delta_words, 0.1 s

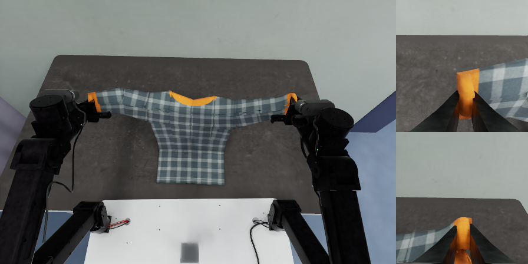R 283 496 382, -2 27 96, 100 1 2, 12. L -315 532 396, 1 46 89, 100 1 -2, 11. Camera 832, 1 87 49, 100 -1 0

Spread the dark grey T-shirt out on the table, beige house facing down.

R down 17 away 28 tipnear 1 close 12 L down 15 away 26 tipnear 3 close 11
